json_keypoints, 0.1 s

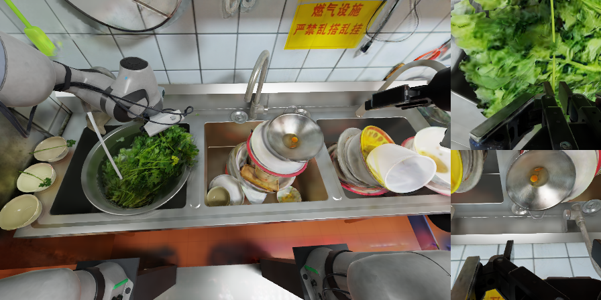R 353 -404 634, 51 2 -86, -1 100 1, 88. L 536 234 289, 2 8 -100, -59 81 5, 14. Camera 74 -3 937, 50 -6 -87, -6 -100 3
{"right": {"points": [291.2, -406.1, 736.6, 353.4, -458.1, 633.0, 352.3, -350.1, 634.4]}, "left": {"points": [532.9, 224.0, 408.8, 525.5, 247.5, 290.1, 545.7, 219.9, 288.4]}}

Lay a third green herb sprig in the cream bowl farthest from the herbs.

{"left": {"points": [533.0, 224.3, 408.8, 525.4, 247.8, 290.1, 545.9, 219.8, 288.3]}}
